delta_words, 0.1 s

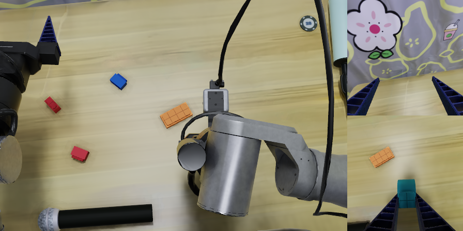R 74 808 161, -1 94 33, 100 1 1, 31. L -270 667 359, 4 28 96, 100 -1 -4, 103. Camera 892, 0 96 27, 100 0 0

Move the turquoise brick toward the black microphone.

R left 31 down 3 near 6 cw 1 close 31
